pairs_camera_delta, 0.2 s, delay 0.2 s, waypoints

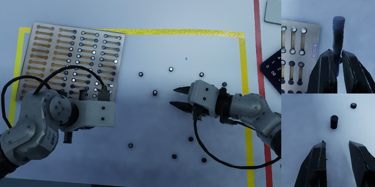R 84 9 672, -83 -14 55, 28 -94 18, 26. L -106 61 629, 32 21 93, -2 98 -22, 10. Camera 689, -3 -19 -98

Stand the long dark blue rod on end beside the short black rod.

R: position x=+20 y=+2 z=-1 rotation rx=-0.8 ry=+1.7 rz=+1.9 grip=-1 | L: position x=+15 y=-21 z=-2 rotation rx=+1.0 ry=+7.4 rz=-5.5 grip=-10
